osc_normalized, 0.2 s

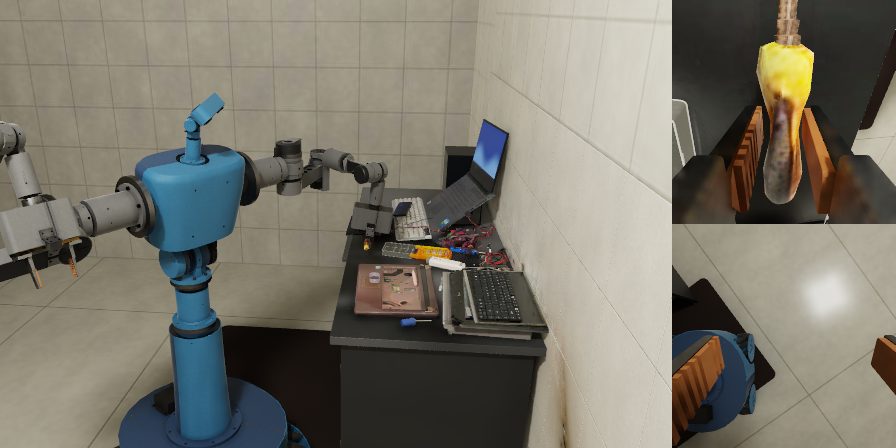R 263 -492 321, 38 -1 -93, -2 -100 0, 68. L 211 605 45, -21 6 -98, -80 -59 14, 18. Base. Head 35 52. Camera 1411 -944 834, -62 71 -34, 75 66 0

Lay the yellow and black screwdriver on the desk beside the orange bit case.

[0.000, 0.000, 0.000, 0.000, 0.000, 0.000, -1.00, -0.004, 0.000, 0.000, 0.000, 0.000, 0.000, 0.66, 0.000, 0.000, 0.000, 0.000, 0.000]
